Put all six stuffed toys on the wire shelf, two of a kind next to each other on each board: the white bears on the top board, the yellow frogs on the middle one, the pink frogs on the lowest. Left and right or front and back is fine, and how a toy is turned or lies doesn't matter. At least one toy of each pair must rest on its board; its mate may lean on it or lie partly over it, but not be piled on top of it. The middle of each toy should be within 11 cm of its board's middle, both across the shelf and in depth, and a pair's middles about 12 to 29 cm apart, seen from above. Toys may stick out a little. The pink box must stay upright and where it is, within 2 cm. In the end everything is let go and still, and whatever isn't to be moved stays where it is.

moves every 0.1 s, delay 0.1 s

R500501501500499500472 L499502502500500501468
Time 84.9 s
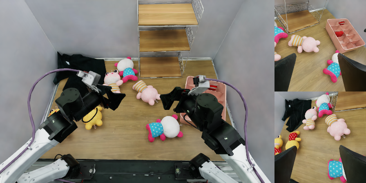C557 R529645338463527589587545522082 L474640346566510574574471439082

R499503502500499499472 L499504504499501503468
R497509507501495497480 L496514515496504509478
R496515513501492494500 L492523525493506516500
R495525524503485490500 L485535540490511524500
R491529532505479487500 L481540546488517529500
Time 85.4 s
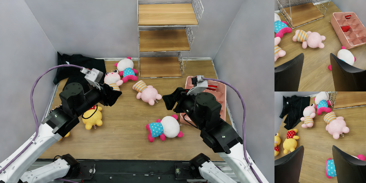C557 R530650341462532587588542523054 L471649355564525573577476441050

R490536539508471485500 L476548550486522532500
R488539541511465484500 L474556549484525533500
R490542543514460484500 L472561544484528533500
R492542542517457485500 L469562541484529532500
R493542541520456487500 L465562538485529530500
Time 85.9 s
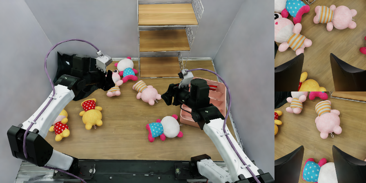C557 R532675358445546570583528548054 L460672381558564551570492429050

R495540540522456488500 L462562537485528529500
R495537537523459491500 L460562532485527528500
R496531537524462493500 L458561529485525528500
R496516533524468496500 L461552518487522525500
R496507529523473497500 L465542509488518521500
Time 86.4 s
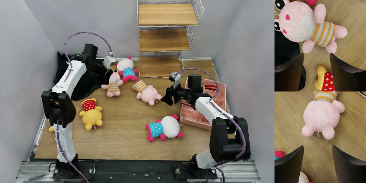C557 R533700371426549545559515580054 L447698401542587525550500413050

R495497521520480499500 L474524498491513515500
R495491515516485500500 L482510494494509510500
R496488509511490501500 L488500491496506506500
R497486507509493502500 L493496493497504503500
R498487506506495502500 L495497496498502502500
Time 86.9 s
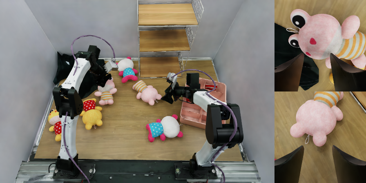C557 R533703375421546540546502589054 L441705402533593515540501408050

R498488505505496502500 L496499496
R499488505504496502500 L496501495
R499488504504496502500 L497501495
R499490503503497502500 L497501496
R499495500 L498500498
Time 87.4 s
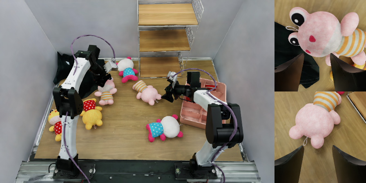C557 R533700377419544540544499590054 L441705401532594513539500408050

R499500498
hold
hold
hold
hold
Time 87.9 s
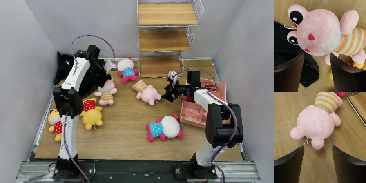C557 R532700376418543538542500591054 L440705401532594513539499408050

R500503501 L497497498
R499506501 L493494496501501499500
R498513501 L482491484501503499500
R497518502 L472488471501504499500
R495527502 L474495464503506499500
R494534499 L483499469508508497500
R491534498 L498511486510508497500
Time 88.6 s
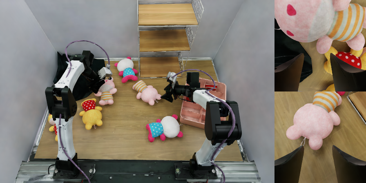C557 R532706378418543539542499591054 L429708388530595505537493407050

R488529501 L507523500509506496500
R485520503 L513526511508504496500
R484517503 L516526511507503496500
R487515501 L516521508505503496500
R490515501499503499500 L517520505503503496500
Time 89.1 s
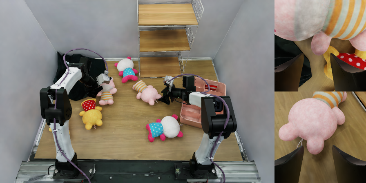C557 R529713379417542538541499591054 L429717389531595511534500406050

R493513499499503499500 L516515502501502496500
R495511497499503499500 L514512499500502496500
R496509496499503498500 L513509496499502496500
R497509495498503498500 L513508495499502496500
R497508495498502498500 L513508495499502497500
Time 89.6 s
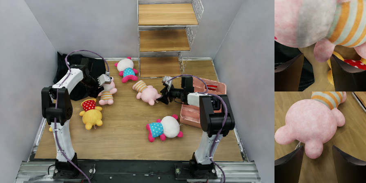C557 R528714380417541539542499591054 L429718390531594512533502406050

R497508495498502498500 L512508495499502497500
R497507496499502498495 L511506495499502497495
R498504498499502499495 L508503498500501498495
R500501500500501499490 L503500499500500498490
R501498502501501500490 L500499500500500499490
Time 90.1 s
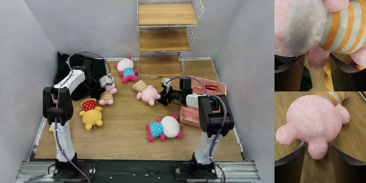C557 R527717378419543539544500590048 L433720389534593511531500405044

R501498501501500500490 L499499500500499500490
R500498501501500500490 L498499500500499500490
R500498500500499500490 L498499500500499501490
R500498500500500500490 L498499500500499501490
R500498500500500500490 L498499500500499501490
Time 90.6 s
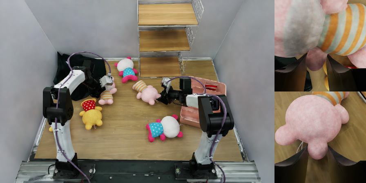C557 R527716379419543540544500590033 L433720389534593511531500405031

R500498500500500500490 L498499500500499501490
R500498500500499500490 L498499500500499501490
R500498500500499500495 L498499500500500501495
R500498500500500500495 L498499500500500501495
R500498500500500500495 L498499500500500501495
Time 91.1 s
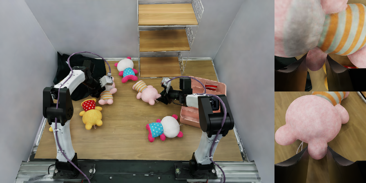C557 R527716379419543540544500590031 L433720389534593511531500405029

R500498500500500500505 L499499500500500501505
hold
hold
hold
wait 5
R500496501501500501490 L500497500500500500490
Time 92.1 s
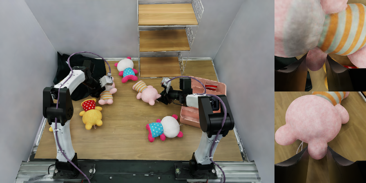C557 R527716378419544540544501590031 L433720389534593511531500405029

R500494501 L500496500
R500483500 L500491500
R500472499502501500490 L501487501
R501463491504510500490 L503480502501501499490
R501459485507518500490 L504474503501502499490
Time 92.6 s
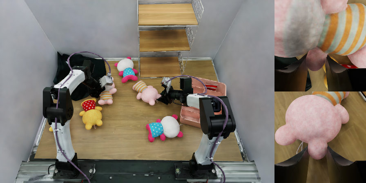C557 R527709376421544543548499588030 L432719388533594509532498405028

R503467477510529502490 L513468505503508498490
R504476477511537504490 L521465504503513498490
R509482494514544507490 L530468499502519498490
R514479511516549509490 L536472494501523498490
R515478536518547510490 L540482488500527498490
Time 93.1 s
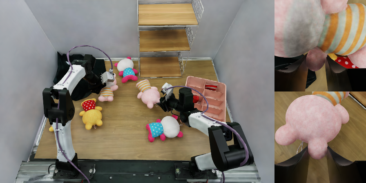C557 R526704364440540569573493568030 L438708389534594509520502402028

R516477551518543510490 L542490483498530498490
R512485566516532509490 L542498480497532498490
R508495573512523507490 L543502479497534498490
R501494580512514506490 L542505478498534497490
R498491581512509506490 L540505478498533497490
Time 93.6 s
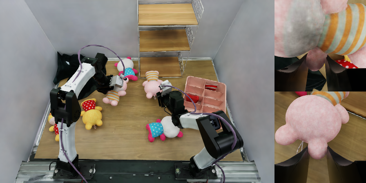C557 R526707382464533587591491541030 L452705382532595495483501401028

R497493578512506505490 L538508480498532497490
R499498576510505504490 L535512481498531497490
R498503568508504504490 L529516485498527497490
R498505562507503503490 L524518487498523497490
R499506552506502503490 L518520490498519497490
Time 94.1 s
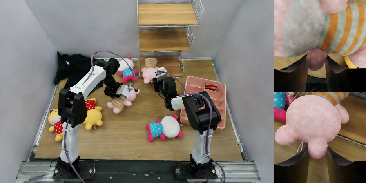C557 R524710408468527591593491536029 L464708376528595485451501413028

R499507545504502502490 L514523490497516497490
R499510534503501502490 L510525492497511498490
R499512528503501502490 L508527494497508498490
R499513520 L507524496498505497490
R499513516 L507521497498504497490
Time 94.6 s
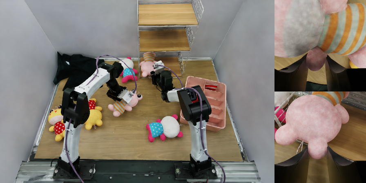C557 R521713420468525591593491536029 L466714374526595481442499419027

R500509512502501501490 L507518498498503497490
R500504510503501502490 L507515498499503497490
R501501509503501502490 L506513497498502497490
R502501508504501502490 L506511496498502498490
R502501508504501502490 L506508496498502498490
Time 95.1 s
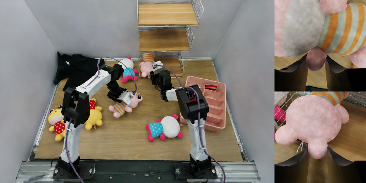C557 R521715422468526591593491536029 L466717374526595481441500419027

R502501508504501502490 L506508496498502498490
R501501508504501502490 L505508496498502498490
R501500507504501502490 L505508496497502498490
R501500504503501501490 L504507496497502498490
R501499502 L503504497
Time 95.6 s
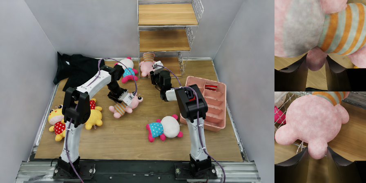C557 R521716423468523592593491535029 L466719374526594480440499420027

R501498501 L503499498
R501498501 L502497499
R501498500 L501497499
R501498500 L500497500
R501499500 L500497500
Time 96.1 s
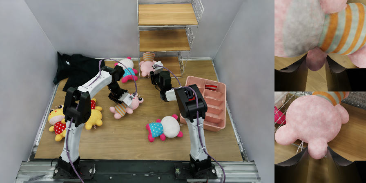C557 R521716423468523592593491535029 L467719373527594478439499421027

L499497500
L499497500
L499497500
L499498500
L499497500
L499498500
L500498501
L500498501
L500498501
L500498501
L500498501
L500498501
R501500500500500500525 L500498501501499500523
R501500500500500500525 L500498501501499500523
R501501500499500500521 L500498501501499500519
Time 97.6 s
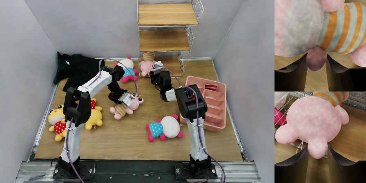C557 R521715424468521592593491535053 L467719373527594478439499421048

R501503499 L500498501
R501504498 L500498501
R501504498 L500498501
R501504499 L500498501
R502503496 L499496502
R503503494 L499494502
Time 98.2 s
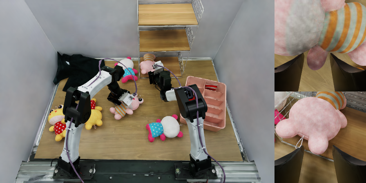C557 R521715424468521592593491535054 L467719373527594478439499420049

R506500486 L497483503
R508499477 L494472504
R510491465500498500500 L488459505500495501505
R509476461503496500500 L480453503499489502505
R503463464503488500500 L465461498496476504500
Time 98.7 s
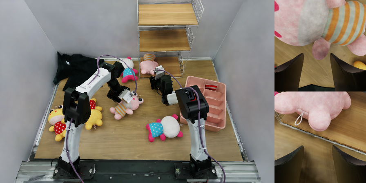C557 R525721413468530590593492536054 L468709375529594481441502419053

R497459468503480499500 L450469497494465506500
R489463471501470498500 L437480497492456507500
R484476467496462495500 L431491496491452508500
R478490462492456494500 L428501493490450509500
R474496459491452493500 L429505493491449510500
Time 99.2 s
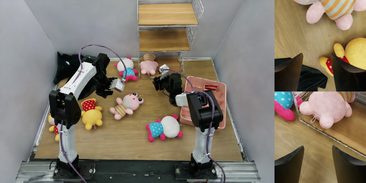C557 R525709404445531578580492560054 L447699375531594489485494401053

R472491459493450495500 L430505495493449510500
R472486457495450497500 L430504498495449510500
R473486454496452500500 L429504497496449509500
R474488451496454502500 L429506495496449509500
R475494449495457503500 L429507493497449509500
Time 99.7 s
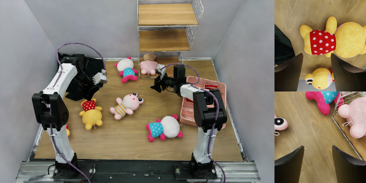C557 R517703395416537539539492592054 L422699373526596499546487412053

R477500449493460504500 L430508492497450510500
R478507448492464504500 L431508491498450510500
R479509446491467505500 L431509489498450510500
R480506447491471506500 L433510488498451510500
R477501449492473507500 L434510487498452510500
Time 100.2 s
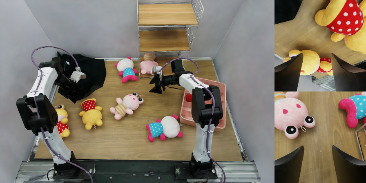C557 R513703386408538505503494600054 L397700368515598508589490456053

R477498454492477508500 L444509490499459510500
R479496458493481508500 L452508491499465509500
R484496466493486507500 L467506494500476507500
R488495473493490506500 L476505497500484506500
R489494479494493506500 L485505499500491505500
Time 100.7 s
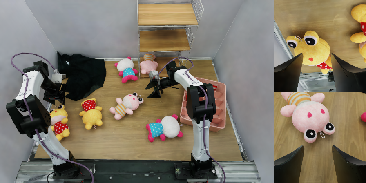C557 R509703377408536487484495599054 L382702365506599511600495494053

R489495483494495506500 L488505500500495504500
R489496485494496506500 L489505499499496504500
R489496486494497506500 L489505499499497504500
R489496487494497505500 L489504499499498504500
R490497488494498504500 L489504499499498504500
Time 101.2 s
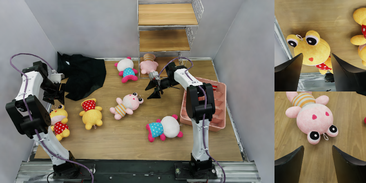C557 R507702375407533483481496598054 L381702365504599511600496498053

R494499491495498503500 L491504499499498503500
R498500496497499502500 L493504499
L496504500
R502499501 L499503500
R502497503 L500503500
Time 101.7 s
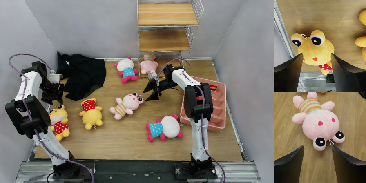C557 R506702372407530480479500598054 L379702365501599511600499499053

R502497503 L501503500
R502498503 L501503500
R502499502 L501503500
R501499502 L501503500
L501503500
L501503500
L501503500
L500503500
L500502500
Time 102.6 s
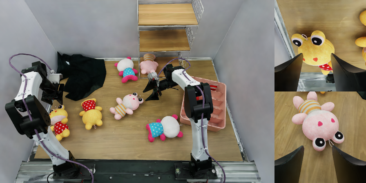C557 R506702373407530480479500598054 L379703365501599511600499499053

hold
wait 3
R500504500 L500502500
R499509500 L500506499500501500500
R496524500 L500514499500502500500
R494540499 L500522499500503501500
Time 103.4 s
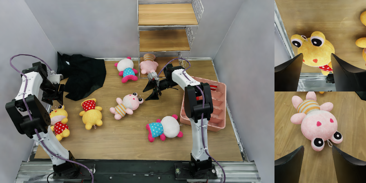C557 R505703374406530482479496598054 L379705364502600509600498499053

R491545495497500498500 L500527501501504501500
R487545492496499498500 L499528503502504501500
R483538491496499498500 L498526506503504501500
R482532490496499498500 L497523507503504501500
R486527491496500498500 L498518507502503501500
